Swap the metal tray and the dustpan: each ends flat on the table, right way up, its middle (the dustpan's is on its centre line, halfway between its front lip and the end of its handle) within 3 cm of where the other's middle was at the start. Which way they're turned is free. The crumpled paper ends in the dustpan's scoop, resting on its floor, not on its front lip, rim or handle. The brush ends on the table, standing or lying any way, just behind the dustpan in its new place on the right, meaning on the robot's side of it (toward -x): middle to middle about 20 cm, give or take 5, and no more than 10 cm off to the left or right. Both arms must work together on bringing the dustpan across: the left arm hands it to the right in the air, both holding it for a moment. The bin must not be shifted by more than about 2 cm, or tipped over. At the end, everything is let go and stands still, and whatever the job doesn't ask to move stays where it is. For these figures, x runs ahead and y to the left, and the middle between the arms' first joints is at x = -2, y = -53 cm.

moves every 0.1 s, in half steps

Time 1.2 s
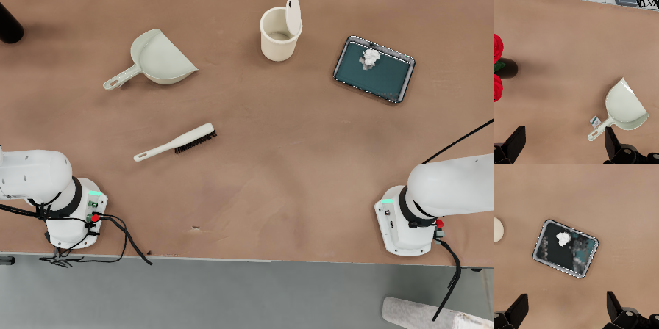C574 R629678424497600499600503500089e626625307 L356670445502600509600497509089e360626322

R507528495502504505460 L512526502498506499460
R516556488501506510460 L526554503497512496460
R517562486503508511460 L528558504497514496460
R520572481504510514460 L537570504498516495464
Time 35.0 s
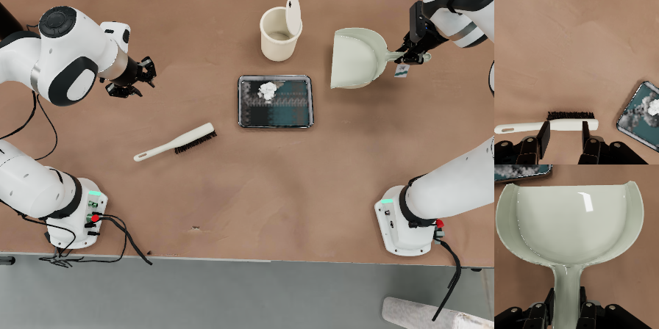C574 R623766417465594504512500599030e625629324 L428728367519597512582478553040e345632267

R528534532500492500490
R520532525500494500490
R515530518
R512528516
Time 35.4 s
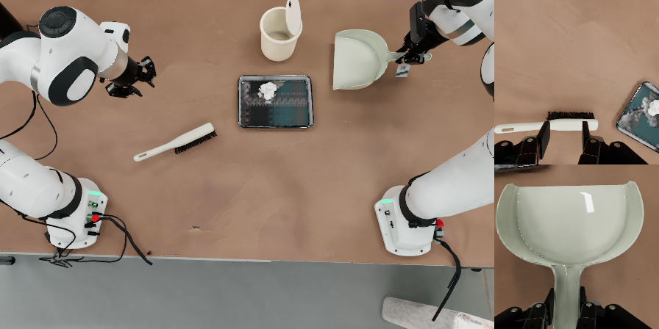C574 R625769419465594503509501600030e624631329 L428728367519597513582478553040e345632267

R510528515
R512528516
R512522516
R512518516 Le508500493
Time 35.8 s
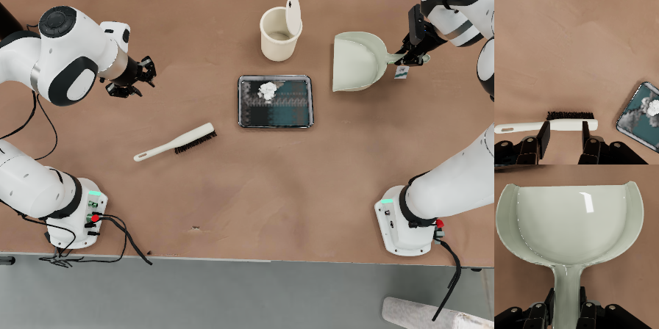C574 R626772419465594502509501600030e623632331 L428728367519597513582477553040e345632267

R509514516 Le510500494
R509512516
R509510516
R510510515 L502500496
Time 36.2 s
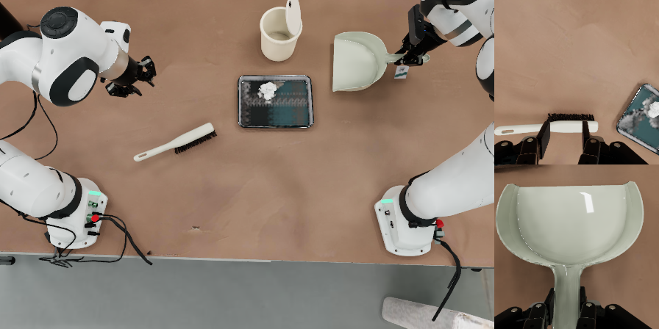C574 R626772420465594502509501600030e623633331 L428728368518597513582478553040e346632266

R509510512 L503500495
R507508508 L502500496
R503506506
R500502504
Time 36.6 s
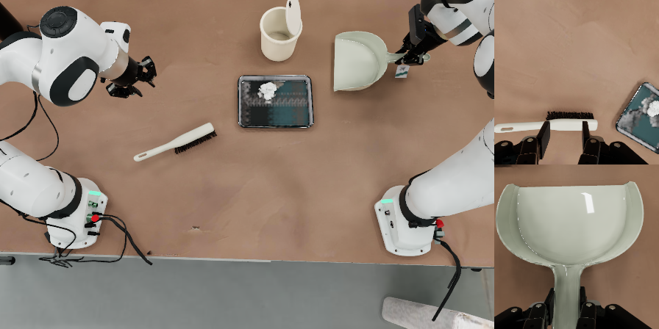C574 R627773421465594502508501600030e623633333 L428728367518597513581478554040e346632266

hold
hold
hold
hold
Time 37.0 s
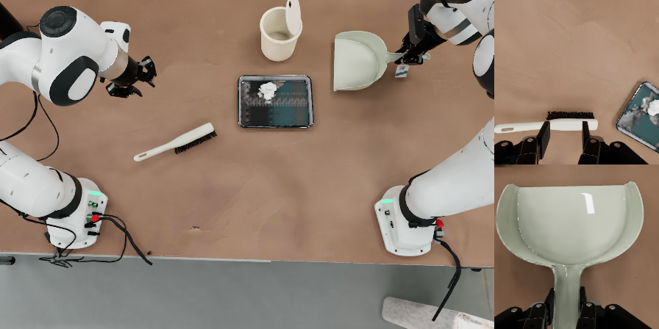C574 R627774421465594502508500600030e623634334 L428728367519597512582478553040e346632266

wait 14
R497504496
R497510496
R496512495
R495516497
R496520500
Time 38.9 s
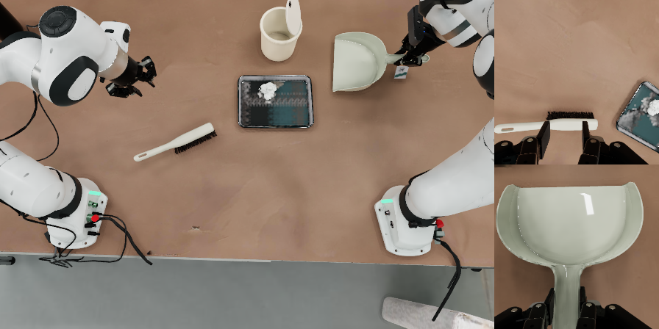C574 R626774420465594503509501600030e623634333 L428728367519597512582478553040e346632266

R497520501
R501524503
R503528504
R504530505
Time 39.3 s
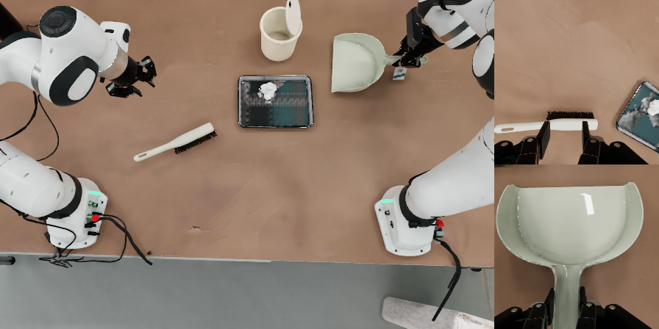C574 R626776420465593503510500600030e623634334 L428728367519597512582478553040e346632266

R504534505
R504534505
R506534506
R506528506
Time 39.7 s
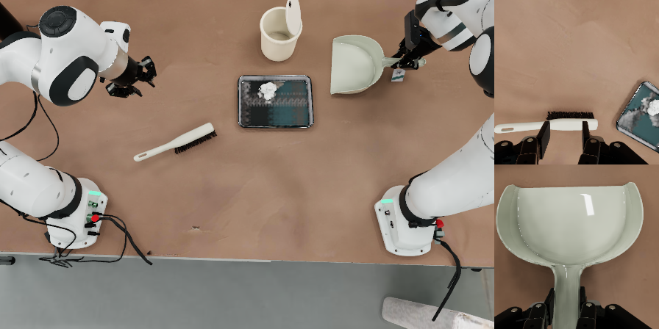C574 R625778420465594503510500600030e622635335 L428728367519597512582478553040e346632266

R505522507
R507516508
R507516508
R507516508
R507516508
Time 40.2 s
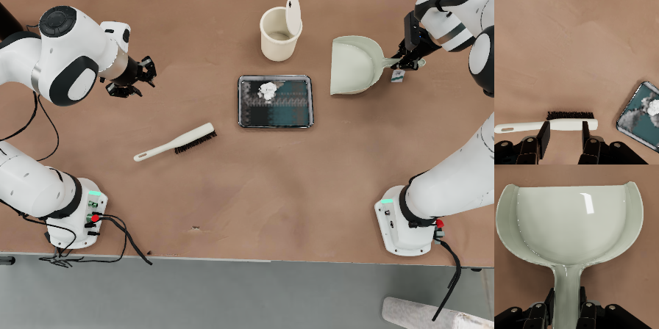C574 R626779420465593503510500600030e622635336 L428728367519597512582478553040e346632266

R507514508
R505514507
R500500500500500500490
R500500500
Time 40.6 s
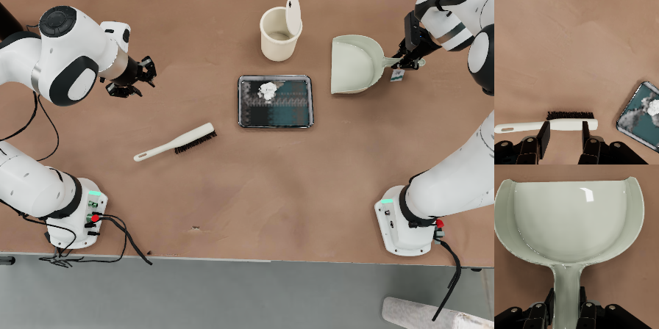C574 R626780420465594503509500600030e622636337 L428728367519597512582478553040e346632266

hold
hold
R498498499500500500540
R499498497500500500540
